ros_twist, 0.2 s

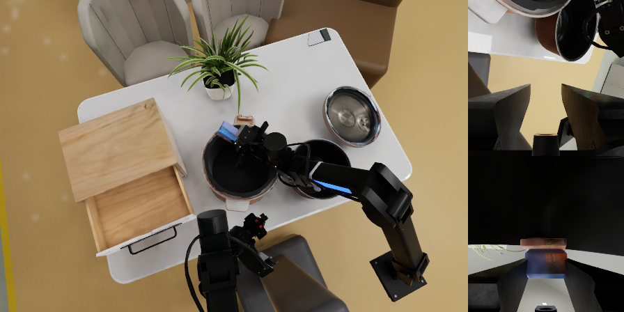R 560 27 235, 80 47 -36, -54 83 -12, 35. L 269 84 337, 11 -66 -75, 20 -72 66, 33. Camera 271 151 1064, 26 -11 -96, -39 -92 0

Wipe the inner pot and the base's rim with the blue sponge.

right_twist: {linear: {x: -0.089, y: -0.175, z: 0.004}, angular: {x: -0.43, y: 0.02, z: -0.33}}
right_gripper: {position: 0.000}
left_twist: {linear: {x: 0.000, y: 0.000, z: 0.000}, angular: {x: 0.00, y: 0.00, z: 0.00}}
left_gripper: {position: 0.034}
